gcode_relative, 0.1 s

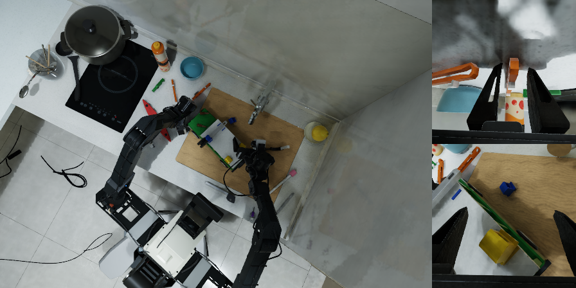R 493 54 137, 51 70 -50, 59 -71 -39, 92. L 428 399 18, 32 40 -86, -79 62 -1, 25. Camera 237 8 1458, 12 10 -99, 65 -76 1

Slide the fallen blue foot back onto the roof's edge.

T1 G91 G1 X0.0 Y0.0 Z0.0 A0.0 B0.0 C0.0 S92.7
T2 G91 G1 X1.1 Y0.9 Z-2.3 A0.0 B0.0 C0.0 S21.5
